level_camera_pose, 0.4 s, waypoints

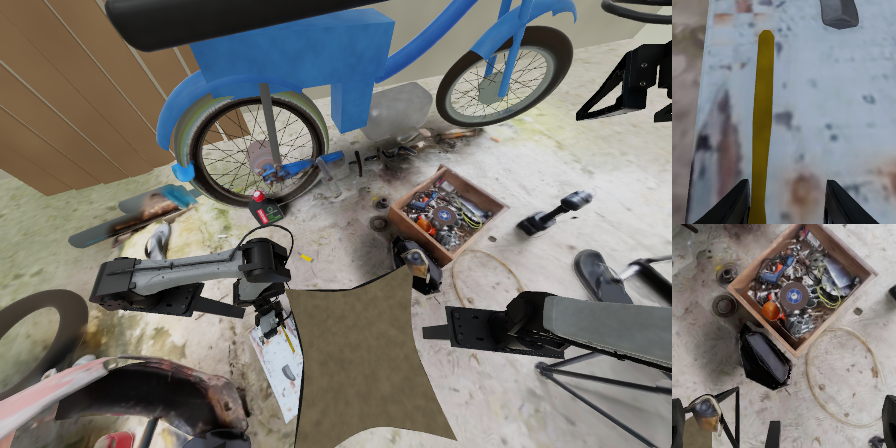R 403 186 276, 6 88 48, 99 0 -12, 98. L -260 854 27, 36 70 -61, -84 -4 -55, 37. Camera 937, -4 87 49, 100 5 0
R601547319506588548599500488098 L435713257536570439416496445037

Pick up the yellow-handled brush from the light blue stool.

R601546319506588548599500488098 L438714258538570439416498445037
